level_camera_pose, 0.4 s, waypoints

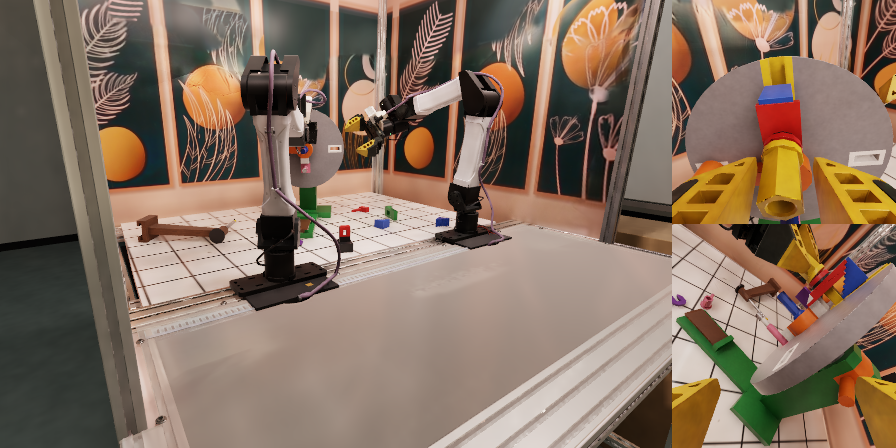R 58 51 1254, -92 28 -27, -39 -64 66, 92. L -104 20 1176, 1 -3 100, 100 8 -1, 36. Camera 328, 0 26 96, 100 0 0
R515513564408528473461436566092 L474505544501497600600508499036

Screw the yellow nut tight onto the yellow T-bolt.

R515513564408529473461436566093 L474505543503498600561421496037
